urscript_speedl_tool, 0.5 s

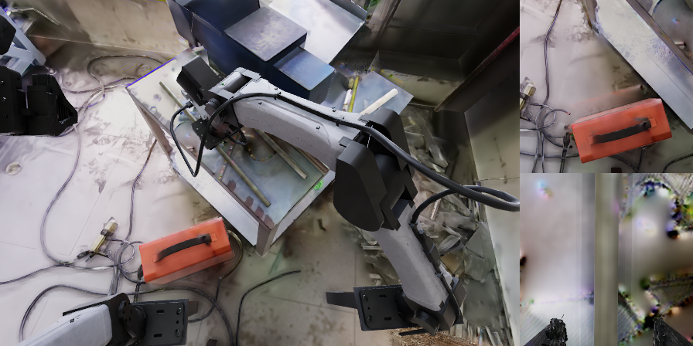R -100 539 356, -27 92 30, 77 1 64, 40. L -292 277 208, -4 88 47, 100 1 6, 94. Camera 591, 3 91 42, 100 -3 0

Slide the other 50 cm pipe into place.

speedl(in_tool([-0.005, 0.000, 0.008, -0.01, -0.01, 0.00]), a=5) # right
rq_move(143) # right
speedl(in_tool([0.000, 0.000, 0.000, 0.00, 0.00, 0.00]), a=5) # left
rq_move(0) # left
